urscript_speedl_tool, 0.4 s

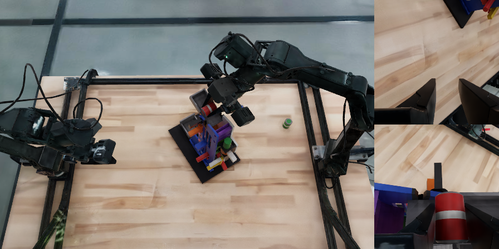R 51 740 396, -63 74 -25, -52 -16 84, 25. L -227 819 274, 59 80 -9, 78 -59 -20, 22. Camera 1041, -1 90 43, 100 1 0

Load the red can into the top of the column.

speedl(in_tool([-0.003, 0.002, 0.000, 0.00, 0.00, 0.00]), a=5) # right
rq_move(133) # right
speedl(in_tool([0.000, 0.000, 0.000, 0.00, 0.00, 0.00]), a=5) # left
rq_move(190) # left
